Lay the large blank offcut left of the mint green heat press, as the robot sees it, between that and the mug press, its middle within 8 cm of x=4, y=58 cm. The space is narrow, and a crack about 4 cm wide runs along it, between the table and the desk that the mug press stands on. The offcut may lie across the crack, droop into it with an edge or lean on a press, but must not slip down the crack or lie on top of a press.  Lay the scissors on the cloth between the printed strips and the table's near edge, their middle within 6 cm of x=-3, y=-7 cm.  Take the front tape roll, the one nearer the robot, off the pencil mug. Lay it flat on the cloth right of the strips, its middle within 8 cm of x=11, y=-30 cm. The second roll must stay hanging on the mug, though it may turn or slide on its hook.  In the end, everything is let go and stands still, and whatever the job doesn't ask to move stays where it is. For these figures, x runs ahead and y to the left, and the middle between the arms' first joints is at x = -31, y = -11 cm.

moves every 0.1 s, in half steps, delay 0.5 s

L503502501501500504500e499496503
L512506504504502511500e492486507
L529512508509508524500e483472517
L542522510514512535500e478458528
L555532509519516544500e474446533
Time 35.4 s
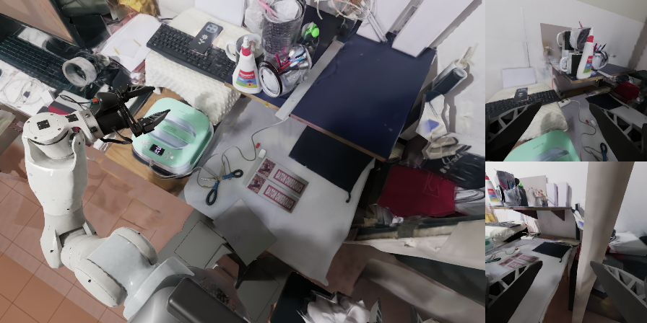C573 R599676213519525595598500481083e516690141 L444644342580527554556499417083e380676248

L567542507524522551500e475434542
L578552502527528560500e480422553
L586564495530536566500e486414563
L593576481532546567500e497408570
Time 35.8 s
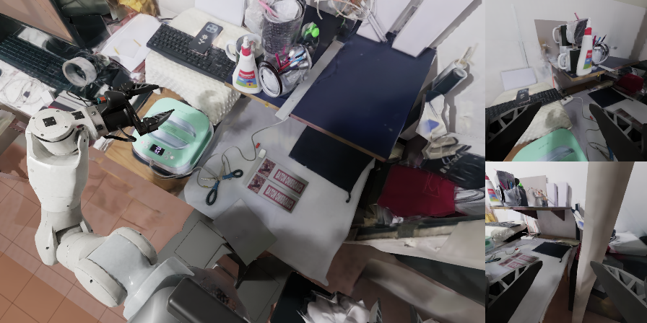C573 R599676213519525595598500481083e516690141 L449646345577536553552514416083e378670252

L596590465533554569500e509406574
L595602451533562569500e524408581
L592614433531570570500e540412583
L581626415530578566500e556418585
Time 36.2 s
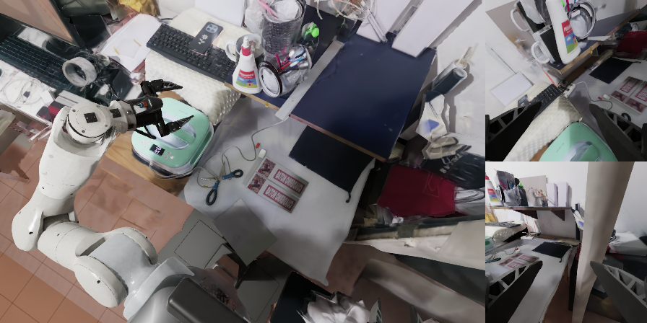C573 R599676213519525595598500481083e516690141 L464656346567556549522548415083e374655262

L570630398526584561500e570430582
L549630389521586560500e583436577
L532630376517588556500e594450573
L512628369513588551500e597464563
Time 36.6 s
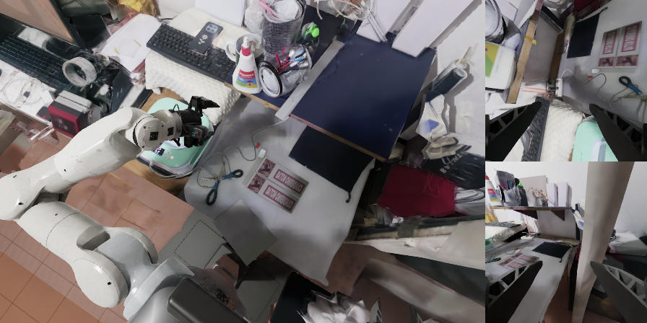C573 R599676213519525595598500481083e516690141 L483676338552575540458563435083e379637278

L493618370509586546500e600474554
L480604375505582541500e599484546
L468590384501576536500e593494535
L462574395501568530500e585500527
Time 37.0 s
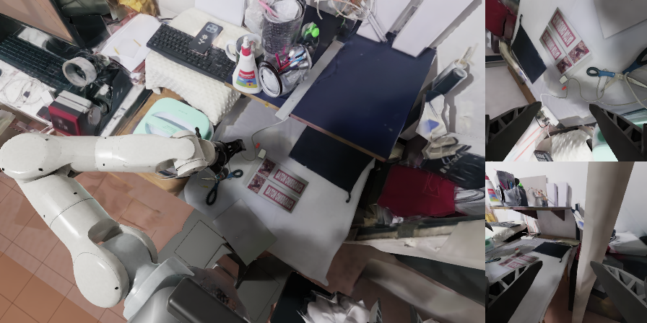C573 R599676213519525595598500481083e516690141 L494699319539588528413545482083e392624292

L460558413499558524500e574504519
L462544429497546520500e561506513
L470532449499534513500e544506509
L482518469499520509500e526506505
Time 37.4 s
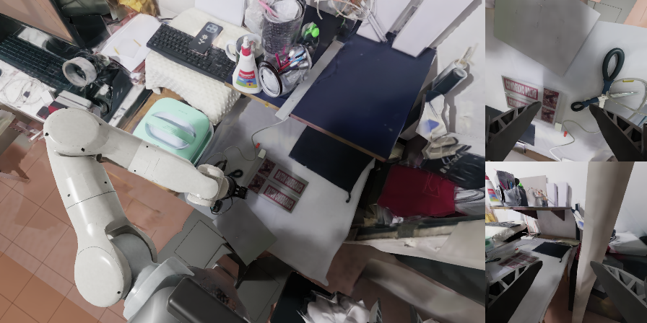C573 R599676213519525595598500481083e516690141 L493722294523596516410514542083e413619303

L492508486500508504500e511504502
L499502496
hold
hold
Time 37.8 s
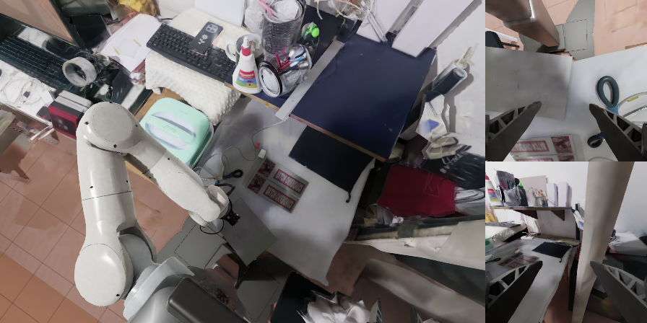C573 R599676213519525595598500481083e516690141 L485733277511599509434501575083e427619307

hold
L499506498498500501460
L498514501498500501460
L499518503500498500460
